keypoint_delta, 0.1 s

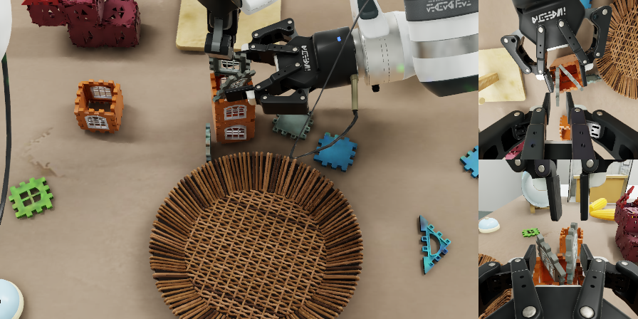R -12 748 562, -98 18 -9, -9 0 100, 54. L -18 693 573, 0 100 9, -15 9 -98, 23. Camera 867, 0 86 51, 100 0 0

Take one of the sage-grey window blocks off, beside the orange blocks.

R500500500500500495499500504 L500505501500500495502499504
